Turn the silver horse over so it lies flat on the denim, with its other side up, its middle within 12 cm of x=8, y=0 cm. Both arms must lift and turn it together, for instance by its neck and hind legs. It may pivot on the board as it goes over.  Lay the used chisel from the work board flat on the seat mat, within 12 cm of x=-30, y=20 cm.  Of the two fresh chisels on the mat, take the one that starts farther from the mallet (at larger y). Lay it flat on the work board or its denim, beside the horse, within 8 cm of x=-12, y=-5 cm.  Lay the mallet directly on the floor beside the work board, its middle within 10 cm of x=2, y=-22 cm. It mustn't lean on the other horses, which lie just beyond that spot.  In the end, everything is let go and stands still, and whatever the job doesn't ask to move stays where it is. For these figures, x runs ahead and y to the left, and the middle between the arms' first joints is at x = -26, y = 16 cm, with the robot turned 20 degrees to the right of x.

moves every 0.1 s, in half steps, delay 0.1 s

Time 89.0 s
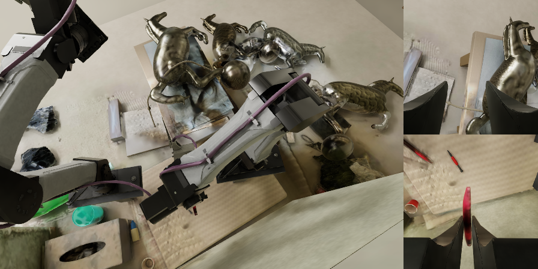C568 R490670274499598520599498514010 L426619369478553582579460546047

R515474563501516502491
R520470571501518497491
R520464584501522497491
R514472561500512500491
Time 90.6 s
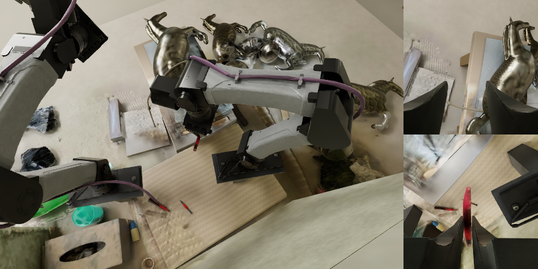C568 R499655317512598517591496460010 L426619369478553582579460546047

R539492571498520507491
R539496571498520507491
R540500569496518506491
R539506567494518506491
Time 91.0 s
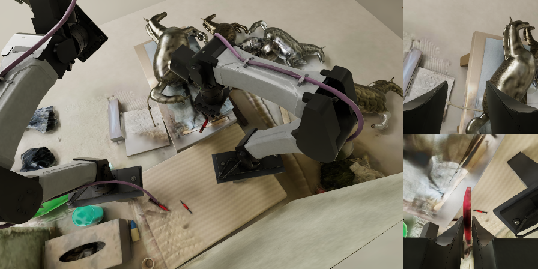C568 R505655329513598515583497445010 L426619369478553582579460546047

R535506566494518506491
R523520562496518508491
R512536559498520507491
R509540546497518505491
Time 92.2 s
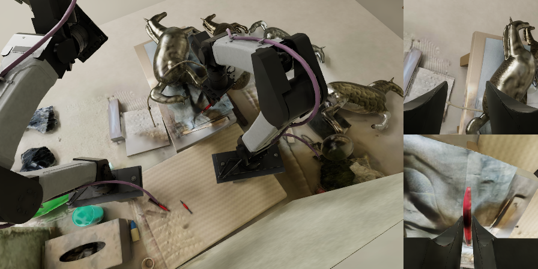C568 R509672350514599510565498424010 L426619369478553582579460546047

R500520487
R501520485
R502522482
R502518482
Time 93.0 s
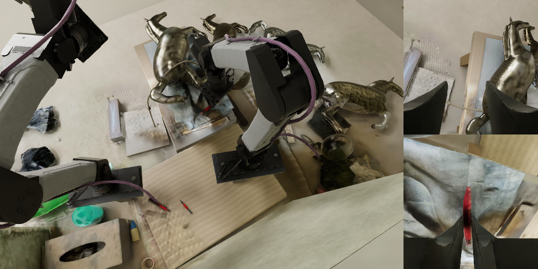C568 R509676351514599510564498424010 L426619369478553582579460546047

R501506485
R501506485
R501506485
R501502489
R501500491
R501500491
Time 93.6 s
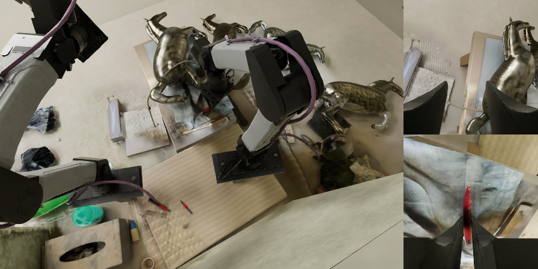C568 R509676350514599509564498424010 L426619369478553582579460546047

R501500491498500501517
R501500491498500501517
R500500494498500501514
R496500501
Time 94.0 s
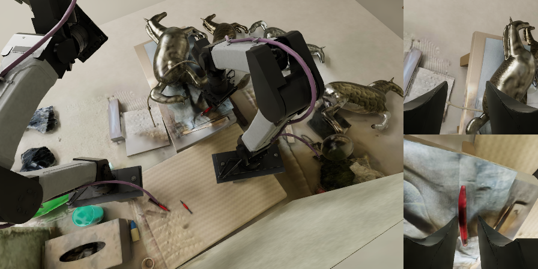C568 R510676349515599508564496424024 L426619369478553582579460546047

R494500500
R494500500
R494478500
R494456500
R501422497504500505500
R505392503509500508500
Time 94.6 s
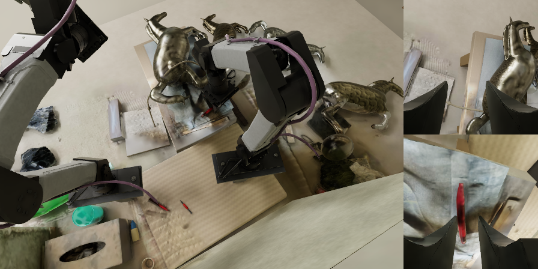C568 R511673345517599503564491424025 L426619369478553582579460546047

R510378505513500508500
R516380505513498508500
R511418509511498507500
R504454513510498505500
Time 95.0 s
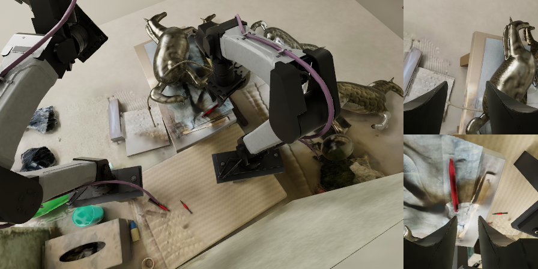C568 R513656344514599506564496423025 L426619369478553582579460546047

R501478510505498503500
R503482508
R503482509
R501482510
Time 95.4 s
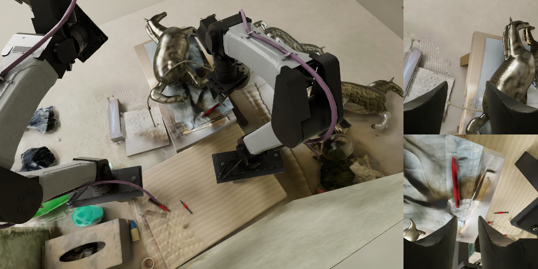C568 R513655344514599507564496423025 L426619369478553582579460546047

R501482510
R501482510
R501482510
R501482510
R501486508
R501490504
R501494502
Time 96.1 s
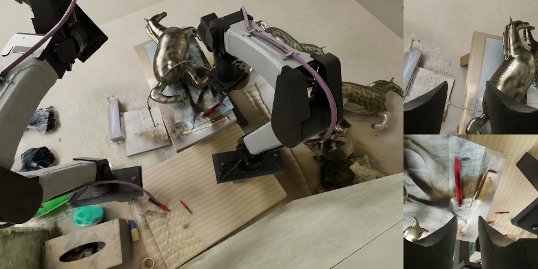C568 R513654345513599508565497424025 L426619369478553582579460546047

R501494502
R501494502
R501494502
R501494502
R501494502
R501494502
R501496502
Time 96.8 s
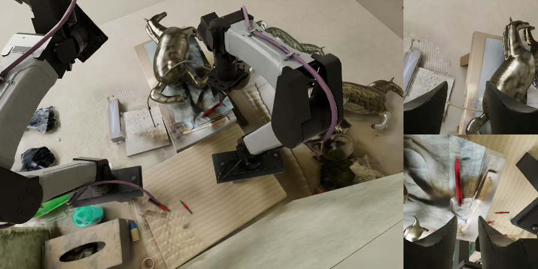C568 R513653345513599508565498424025 L426619369478553582579460546047

hold
hold
hold
hold
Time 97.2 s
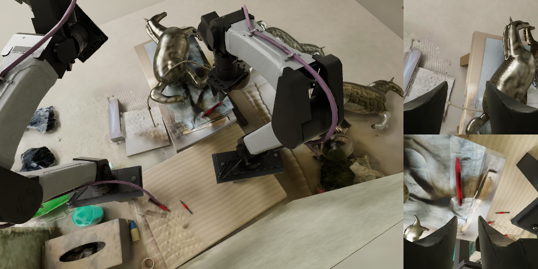C568 R513653345513599508565498424025 L426619369478553582579460546047

hold
hold
hold
hold
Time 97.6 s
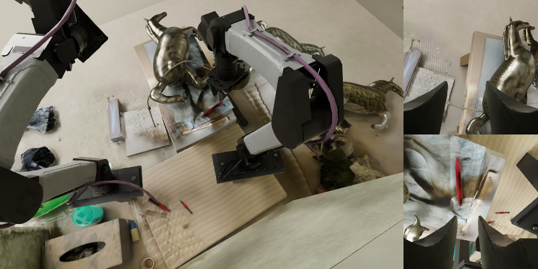C568 R513653345513599508565498424025 L426619369478553582579460546047

hold
hold
hold
hold
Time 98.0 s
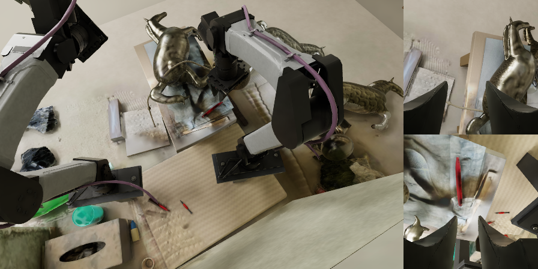C568 R513653345513599508565498424025 L426619369478553582579460546047

done
